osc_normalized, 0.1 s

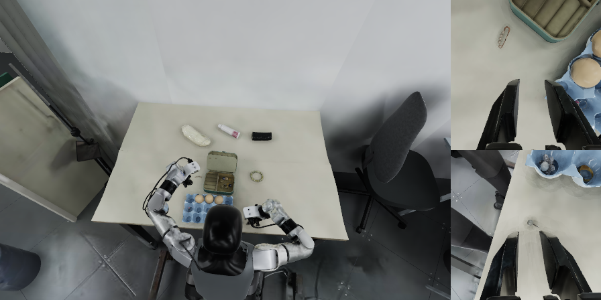R 198 -102 30, -17 56 -81, 97 26 -2, 21. L 355 188 94, 20 -27 -94, -82 -58 0, 26. Camera -145 -5 1119, 56 3 -83, 7 -100 1

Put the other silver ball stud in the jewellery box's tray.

[-0.002, 0.005, -0.004, 0.000, 0.000, 0.000, 0.49, 0.000, 0.000, 0.000, 0.000, 0.000, 0.000, 0.37]
